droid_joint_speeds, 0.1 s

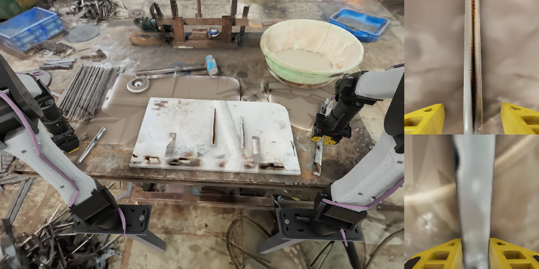R joints -17 100 57 -47 0 4, 271 -373 14, 0 0 -100, -36 -93 0, 22. L joints 38 110 70 -52 -10 -100, 241 516 14, -13 12 -98, 67 75 0, 47. Camera -124 8 607, 57 4 -82, 3 -100 -3

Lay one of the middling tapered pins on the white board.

[0.00, 0.00, 0.00, 0.00, 0.00, 0.00, 1.00, -0.02, 0.00, 0.00, 0.00, 0.00, 0.00, 0.51]
